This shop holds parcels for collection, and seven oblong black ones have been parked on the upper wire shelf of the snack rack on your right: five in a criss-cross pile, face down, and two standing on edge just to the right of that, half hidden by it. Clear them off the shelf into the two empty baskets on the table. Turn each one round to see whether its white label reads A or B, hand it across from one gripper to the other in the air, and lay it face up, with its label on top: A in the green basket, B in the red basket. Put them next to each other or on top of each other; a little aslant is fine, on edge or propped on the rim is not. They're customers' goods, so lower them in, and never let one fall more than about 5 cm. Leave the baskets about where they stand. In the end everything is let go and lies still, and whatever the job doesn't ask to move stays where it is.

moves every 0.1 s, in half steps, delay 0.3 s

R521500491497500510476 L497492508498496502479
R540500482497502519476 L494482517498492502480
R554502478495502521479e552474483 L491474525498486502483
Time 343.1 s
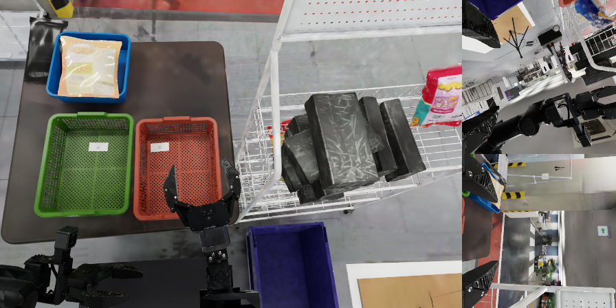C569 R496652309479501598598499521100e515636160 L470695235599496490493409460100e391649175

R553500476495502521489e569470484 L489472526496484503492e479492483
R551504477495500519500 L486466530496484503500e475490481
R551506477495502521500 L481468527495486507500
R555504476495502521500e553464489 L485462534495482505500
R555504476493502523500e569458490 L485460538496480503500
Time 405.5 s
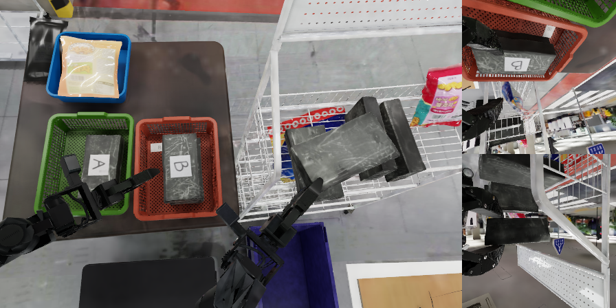C569 R567657295566493575495400494048e545637177 L467709310571549551554416505079e362646220

R447456479504484501490 L492482499501496496500
R439458482506482499490 L490478499501494494500
R454472490506486499490 L494484497501496496500
R452478490504488501490 L492480497501496494500
R438474490504486501490e491488479 L488468498503494490500
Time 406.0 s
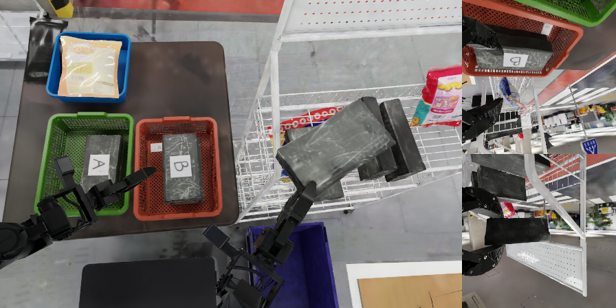C569 R555644290554489584496401489048e548628168 L466705310571545554551414506079e359645217

R428474490505482503490e489486477 L483464496503492490500
R458486492503490504490 L491480495501494494500
R459486494505490503490 L491480495501494494500e497502476
R441484496505484503490 L487470496503492490500
R427486496505482505490 L485464496502492488500
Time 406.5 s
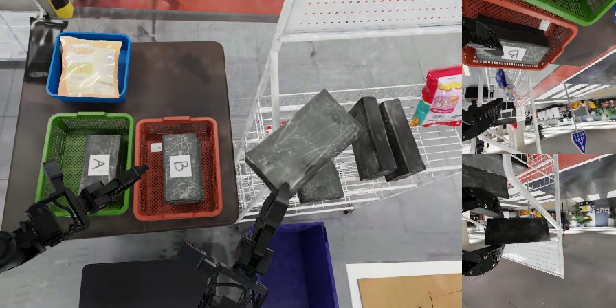C569 R541640288542487590499401487048e548624164 L463698309571540558544411507079e357645213

R455488496505490503490 L491480495501496494500
R456492500503488504490 L490478497501496494500
R440492504505484505490 L488470498503492492500
R426492506505482507490e487508496 L485466496503492490500
R456492504503490504490e487506494 L493480493501496492500
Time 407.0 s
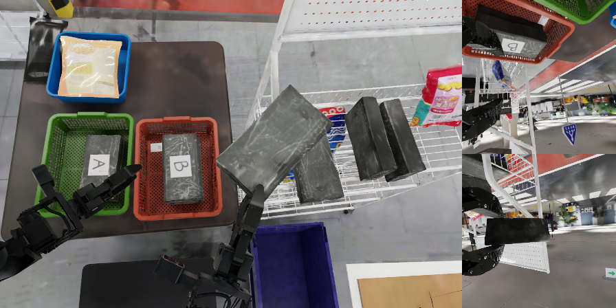C569 R527639287532487594505401485048e548624163 L461691308570533563537407508079e355644208

R466498503503490506490 L490482497501496494500
R456500506503488508490 L490478497501494494500
R447504511501486508490 L490474497501494492500
R447504513501486508490 L491476495501496492500
R450508515501484510490 L488476498503494492500
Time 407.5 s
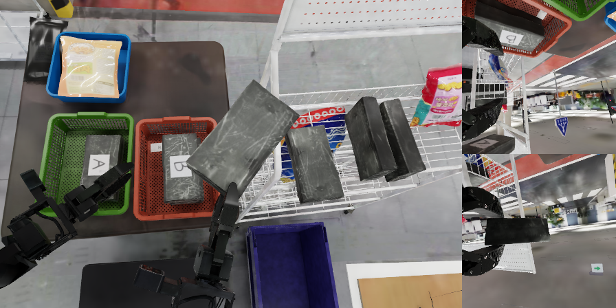C569 R513639288521488597513402485048e547625164 L458685307569528567530405508079e353643204

R452512517502484512490 L488476498503494492500
R456512520501486510490 L491478495501496494500
R457516522499486510490e492518513 L490478497501496494500
R457520524499488510490 L492478497501496494500e503500479
R463520525499488510490 L492480497501496494500e503500479
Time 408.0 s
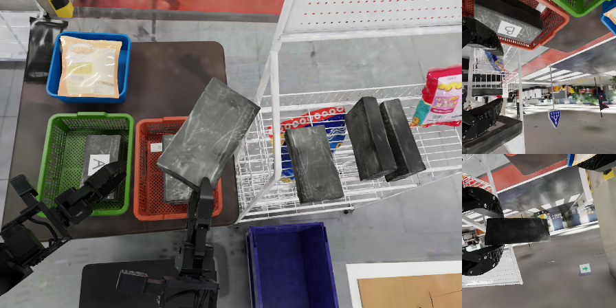C569 R500644291508491599524404490048e547628167 L455679306568522570523403508079e352642200

R465520527497488510490 L492478497503494492500
R468522529497488508490 L492478499503494494500
R464528533497488510490 L492480497501496494500
R461534538496488513490 L490476497501496492500
R463530537496490513490 L490480497501496494500
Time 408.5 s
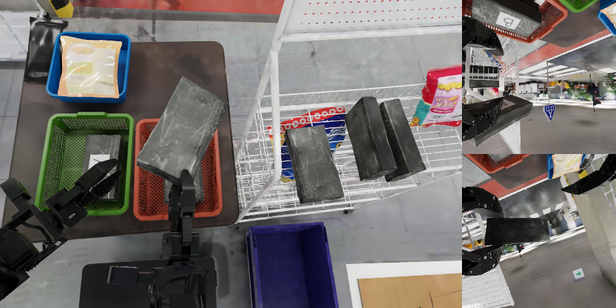C569 R489652297496496600535406498048e545633172 L453673306566516573516402507079e351642196

R478514527499494506490 L494486499501498496500
R483512523499496504490 L494490499501498496500
R483516521497496506490 L494490499
R483512521499496506490 L496490499502498498500
R486508518501498504490 L496492501
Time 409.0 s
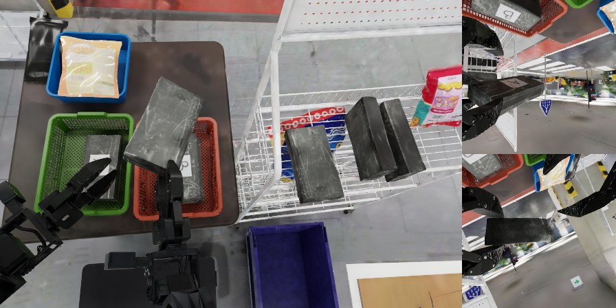C569 R480661304487501599543410507048e543638178 L451668305565512575511401506079e351641194

R490504516501498504490 L498494500502498498500
R491502511 L498494500
R493500511500498502490 L498494500
R493500511 L498494500502498498500
R493500511501500504490 L496496501
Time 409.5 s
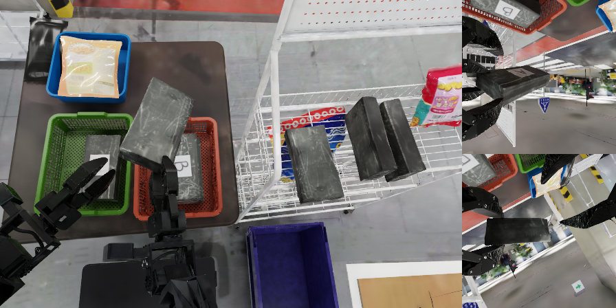C569 R476666308484504599547412511048e541641182 L450667305564510576509401506079e350640193

R493500509 L498496500
R495498507 L498496502
R497494505494502543490
R501490504486504587490
R511488505485506599490
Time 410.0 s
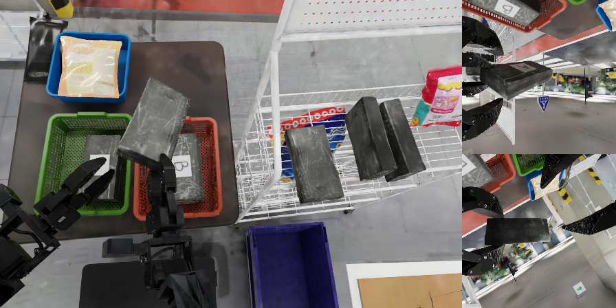C569 R474668309483505598549414513048e540642183 L450665305564509576508400505079e350640192

R513494504485508599490
R512498502483508597490
R510498501483506597490
R510498501483506597490
R508498501483508597490
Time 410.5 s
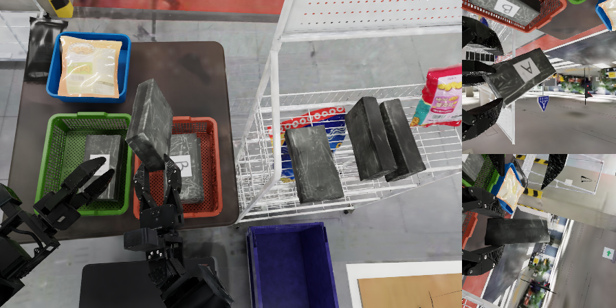C569 R472668310481505598596478519048e535643178 L450665305564509577508400505079e350640192

R506496501483508597490
R504496499483506599490e486502498
R502496500483506599490e500502502
R496494501483504597490
R496486503485504599490
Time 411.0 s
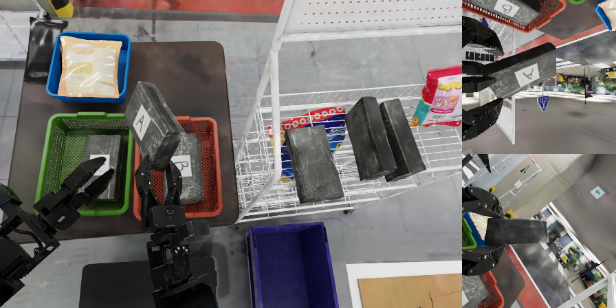C569 R474668310482505598574567510048e525644174 L450665305564509577508400505079e350640192

R500486500485506599490
R504490499492504556490e508498499
R504488501500502512490e515500506
R501490504
R498490502
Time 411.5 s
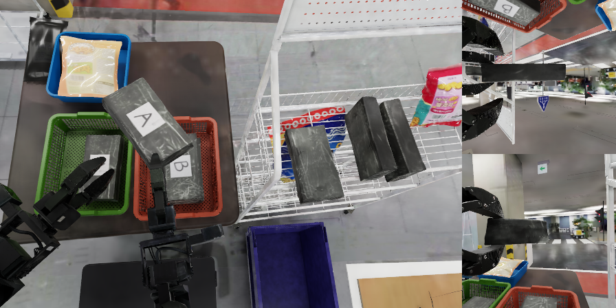C569 R473669310482505598495600494048e523644173 L450665305564509577508400505079e350640192

R502490502
R502492502
R502494502
hold
hold
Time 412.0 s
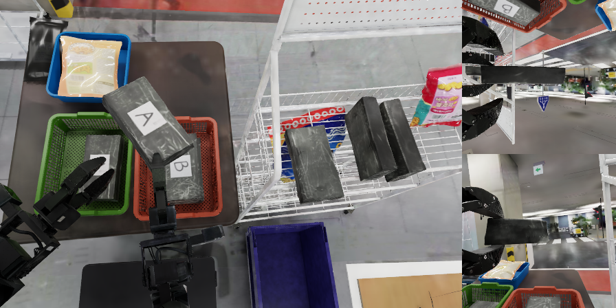C569 R473668310482505598492599494048e525644174 L450665305564509577508400505079e350640192

hold
hold
L510502515500496500500
L521504531498494500500
L533504536498494498500
L532502538
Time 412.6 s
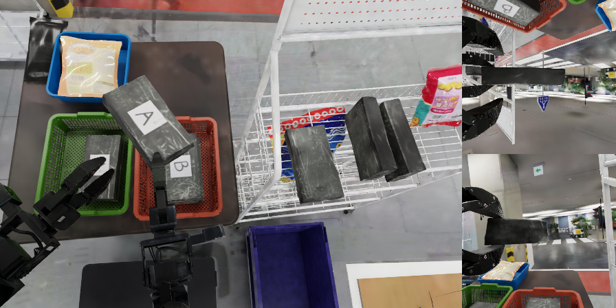C569 R474667310482505598492600494048e525644174 L450665305564509577508400505079e350640192

L533504538500496498500
L532502540
L533502534
L526500531
L523502523
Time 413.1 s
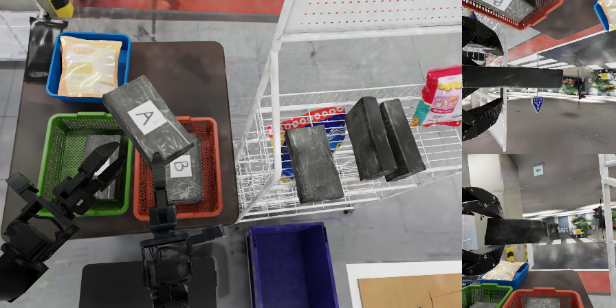C569 R474667310482505598493600494048e525644174 L456667315559510580508401506079e360647198

L516500512
L513502508
L513502508e519508503
L516502510e521508503
L510502511
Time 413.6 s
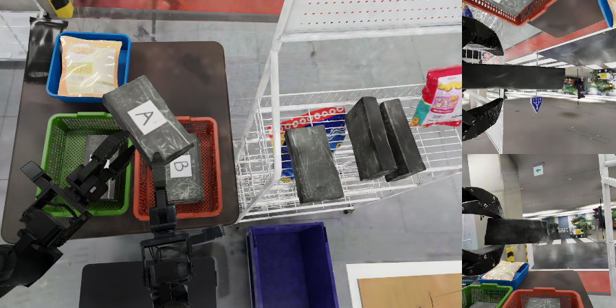C569 R474667310482505598493600494048e525644174 L460667321559509580507400506079e366650203

L510502511
L512500511
L511500509
L508500503500500500460
L506500499500500500460
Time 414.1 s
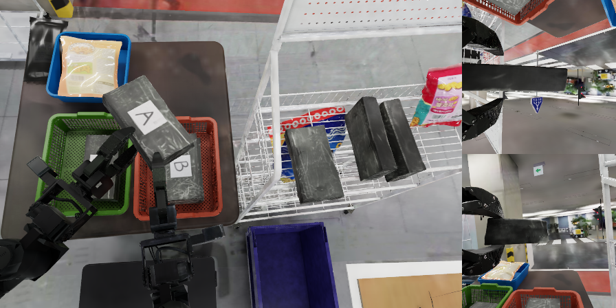C569 R474667310482505598493600494048e525644174 L463668324559509580507400506079e369651204

L506502497500500500460
L506502497498500500460
L506502497498500500460
L504502497500500500460
L504500497500502500460
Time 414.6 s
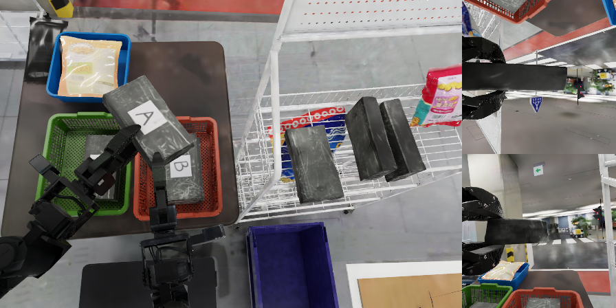C569 R474667310482505598493600494048e525644174 L463667325558509581507400506048e370651205

L504500497
L502500498
L502500498
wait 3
R498500498500500500533
R498500498500500500533
R519504491502500500530e529492504
R542508484500502500516e544484498 L495498505
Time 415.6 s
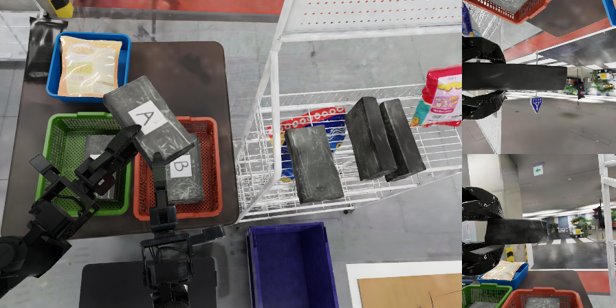C569 R474667310482505598493600494048e526643173 L464668325559510580508401506048e370651205

R552514479498504498505 L482506502498502502490
R554514478 L472516502497506506490
R556518480500504498500 L462520505497508508490
R556518482 L464518505497508508490
R554522480 L462520505497508508490
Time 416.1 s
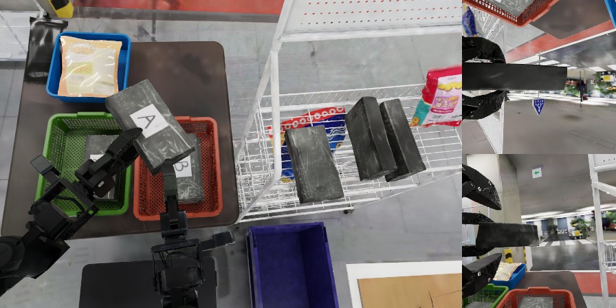C569 R481668307483503599492600495080e532641172 L463670324561512578509401508048e368650206

R556522480497504496500 L464522505497510508490
R554522482 L463522507497510508490
R554524482500504498500 L461520507497508508490
R556524482 L463520507499508508490
R556528480497504496500 L463522507499508508490
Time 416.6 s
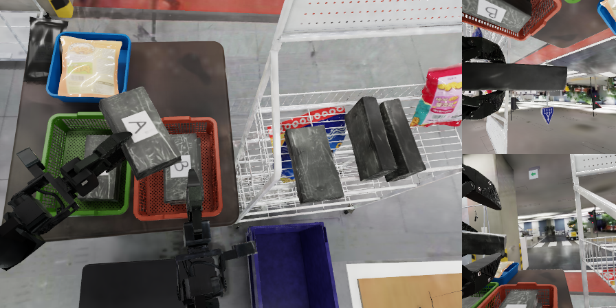C569 R494671303486502599493600496080e540635169 L456676323567519572517402511048e359646208

R556526482497504496500 L463522507497508508490
R554526482 L463520507497508508490
R556526482499504496500 L465520507497508508490
R556526482499504496500e505486489 L463522507499508508490
R556528482498504498500 L465522507499510508490
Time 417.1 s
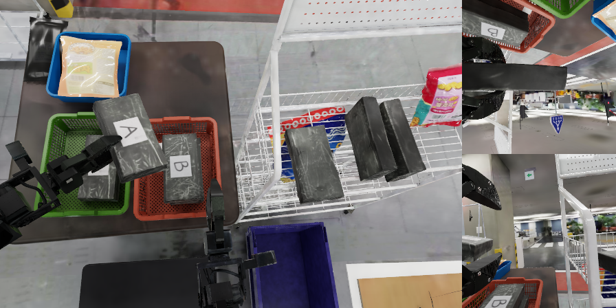C569 R507675299488502599493600497080e545630167 L448682323572526565524404512048e352642212

R560526482498506498500 L465524507497510508490
R556526482 L467524507499508508490
R556526482497504496500 L467524507499508508490
R556526482499504496500 L468526502497508510490
R556526480 L467524507499508510490
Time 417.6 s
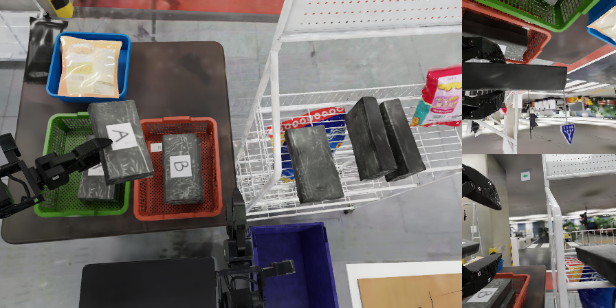C569 R520680295491501600494600498080e548626166 L440689323575533557532406512048e347637217

R556528482497504496500 L468526504499510508490
R556526482497504494500 L468528504499510508490
R556526482 L469526506499508508490e502496518
R558526482497504496500 L471526506499508508490e504498518
R558526482499506496500e500498500 L471524510499506506490
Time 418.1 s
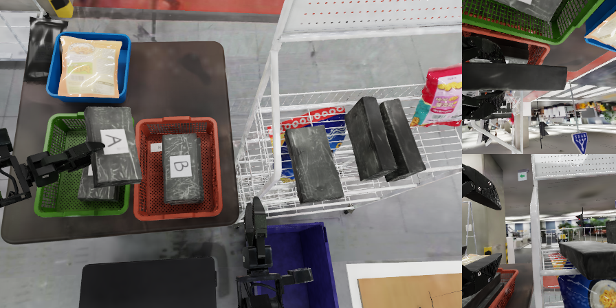C569 R533685291494501600496600499080e551623166 L433696322577540549540409511048e345634221

R556524480 L471524510501506506490
R558524484 L473526506499508506490
R559522486498504498500 L474528504499508506490
R559524486499506496500 L475526508501508506490
R556522484 L476530505499508506490
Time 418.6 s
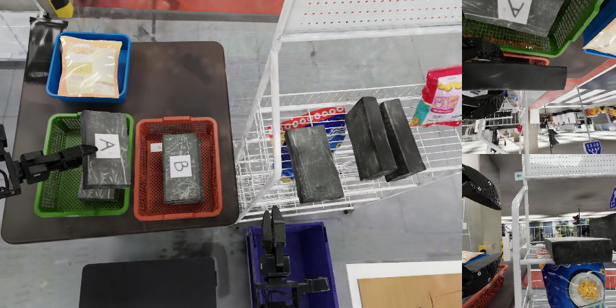C569 R546690287496500600497600500080e553622167 L426703321578546542547412509048e345633226

R557522486 L476530505499506508490
R559522486497504496500 L477528507499506508490
R559522486499506496500e497510508 L480528505499508506490
R556522484e497512510 L479530507499508506490
R537516491 L487516506
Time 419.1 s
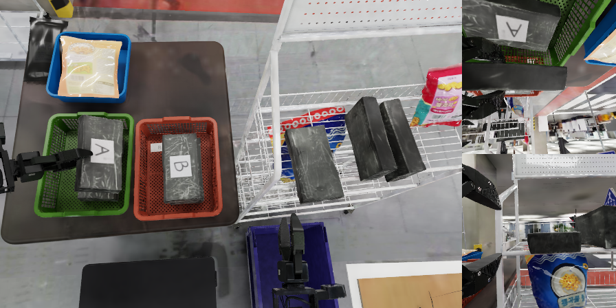C569 R559694283499500600498600500080e555623170 L419712321578551536553415506048e347631233

R533514491 L489514506500502502490
R535512491500504498500 L490516503500504502490
R537514491 L488520502499504504490
R522510495 L495508505
R518508496 L495508505
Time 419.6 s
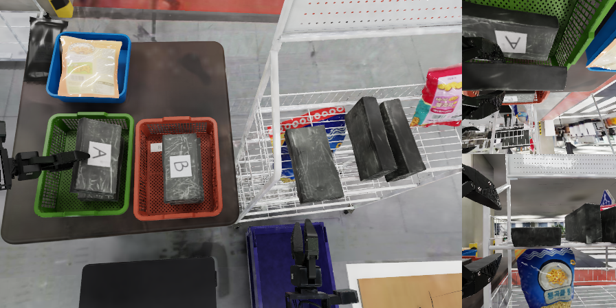C569 R569698280501500600499600500080e556624173 L415718321578554531556417504048e350630238

R520508495 L494510503500502502490
R522508495 L494510503
R518508496 L497504505
R516508496 L496506503500502500490
R516508496500502498500 L496508503
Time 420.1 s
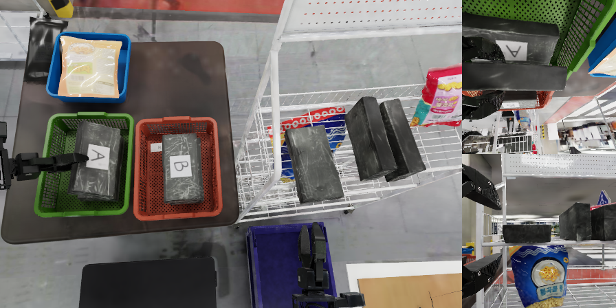C569 R574700279502500600500600500080e556625175 L413721321577556529558419503048e352630241

R518508496 L497506505500502502490
R512506496 L499504504
R506504499 L499500504
R504502499
R504502499
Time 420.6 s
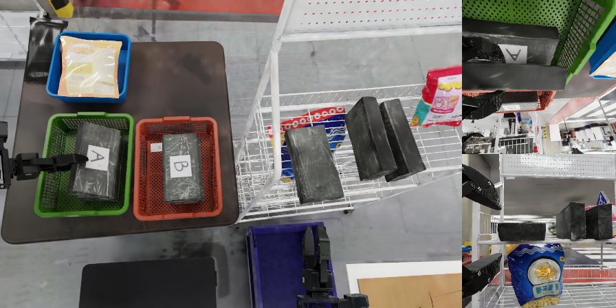C569 R577701278503499600500600501080e557626176 L412723321577557528559419503048e354630243

R504502499
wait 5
R502500518 L500500500500500500526
R505500534498500500500 L500500500500500500526
R504496544 L492504499500500500524
R502496544 L486510498500500500511
R502496546 L475516495
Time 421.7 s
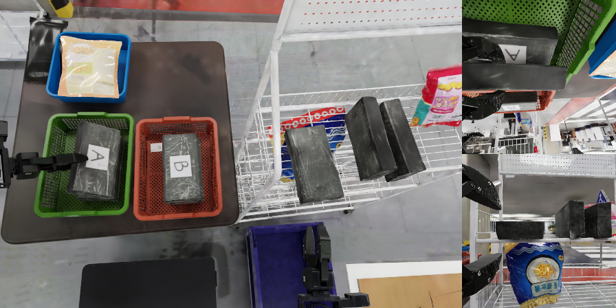C569 R578702280503501600500600499080e557627178 L412723321577557528559419502055e354630244

R502498544500500502500 L471516494
R502498544 L464502491
R500498544 L462488489
R502498540 L464476489
R501498534 L472472490
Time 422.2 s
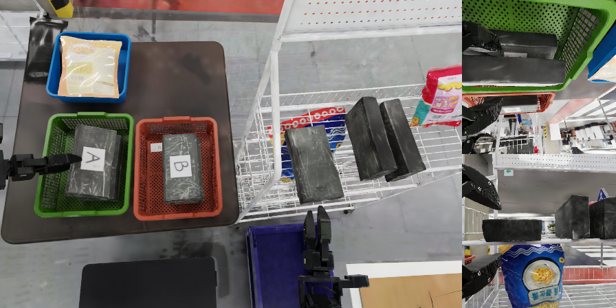C569 R579702291503501600500600499080e558629183 L407725320578556528558419502073e354629244

R500500528 L481476493
R500500516 L487488494
R499500504500500500460 L491490495
R500502500498500500460 L493488495
R500500500500500500460 L494486497
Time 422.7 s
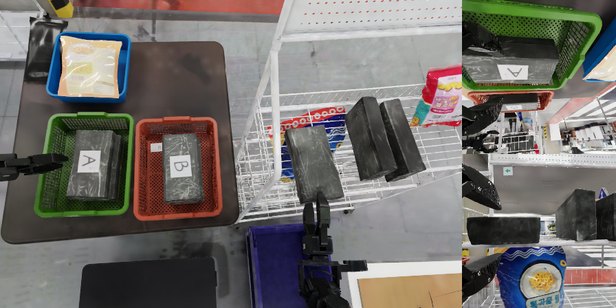C569 R580701299503501600500600499080e558631188 L401719319578557528558419502073e348626241

R500498498500500500460 L494488497
R500500498500500500460 L494488497
R498500498500500500460 L491488495
R500500498500500500460 L493490495
L495496497
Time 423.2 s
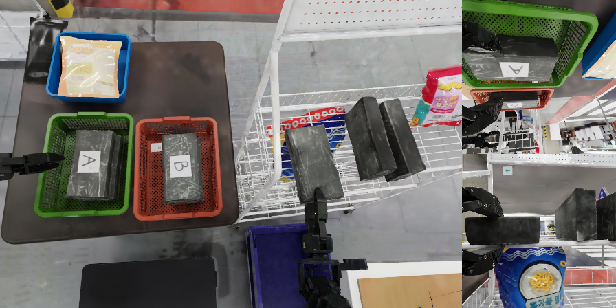C569 R580701300503501600500600499048e558631188 L400716318578557528558419502073e345625239

hold
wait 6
R499474490504500499490 L506494497500500500506
R499450480508500499490 L510488497500498498506
R501434476512500500490 L512486496500498498505
R501426478512500500490 L511490494502498498500
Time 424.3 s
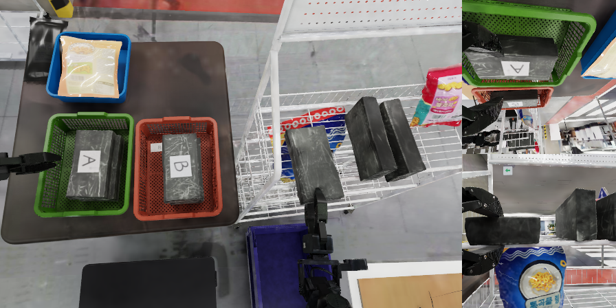C569 R580701299503501600500600499048e558631187 L399714318577557528559419502073e343624238

R499430478510500499490 L512488496
R497430478512500498490 L511490494500498498500
R495428476512500500490 L512486496
R494430475512500500490 L511486494502498498500
R496456484508500499490e490486471 L508490497
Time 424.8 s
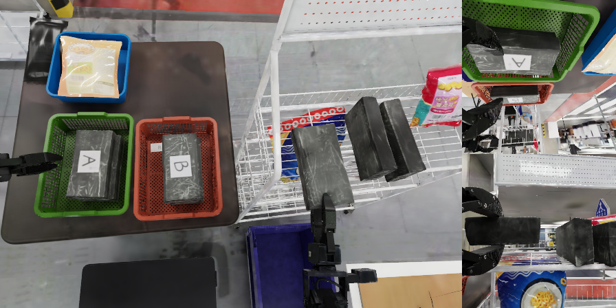C569 R579685293503492600500600508048e560623177 L402711317578555529557418503078e341624234

R492456485508500499490e486488470 L507492495500498498500
R485438480510500501490 L512486496
R483428476512498500490 L516484496501498496500
R490454487508498499490 L510490497
R482458488506498499490 L509492495
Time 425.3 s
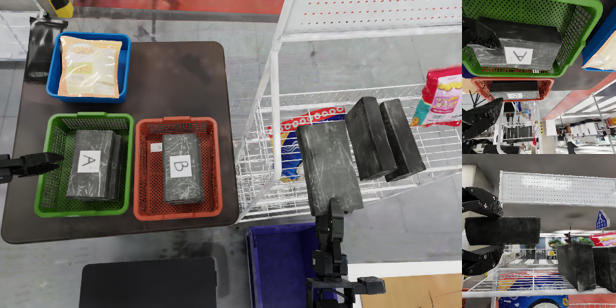C569 R577673288503485599501599515048e559618170 L404708316578554531556417504078e340624232

R468446484508496499490 L514484496502496498500
R461438481510496499490 L518478496501496496500
R478460489506498499490 L511492492
R467468492504496499490 L512488496502498498500
R449464493506494497490 L516482496501496496500
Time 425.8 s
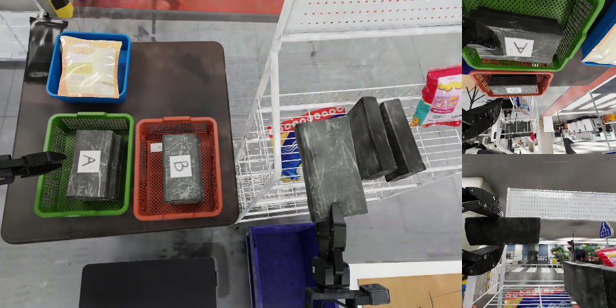C569 R571658283500477597501597523048e557611162 L408704315579551533553415504078e338624228

R445462494506494499490e474496475 L519482491
R441474500504494499490e475502479 L523476491501496496500
R434480503504494497490 L531466490503494494500
R426484506501492496490 L536464483501496494500
R452490503 L524478487
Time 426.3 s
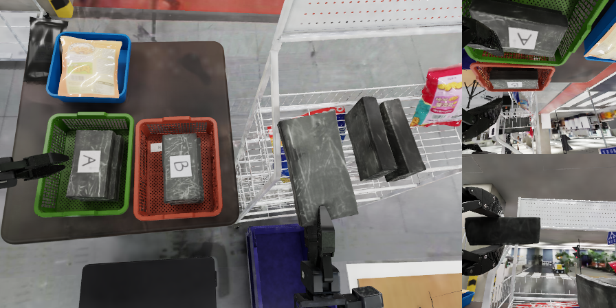C569 R560650281496474596501596526048e553607156 L412700314580549535551414505078e336624225

R454496506500496498490 L523476491501496494500
R439502510499494494490 L527470490503494494500
R425500514501492496490 L536466483501496494500
R453496513 L525478489
R459498512500498498490 L521480491501496496500e501508482
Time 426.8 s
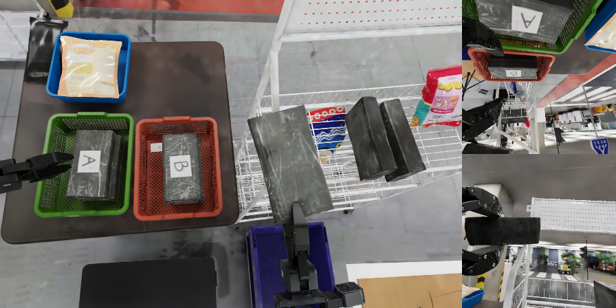C569 R545648282489475596504597526048e549608154 L419692312580544540546411505078e334623219

R452504515499496492490 L521476493503494494500e501508478
R438506519499494492490 L533468487503496492500
R435510523499496492490e474534504 L537464487501494494500
R431510524499496492490e470538504 L536462485501494494500
R456504516 L524476487501498494500
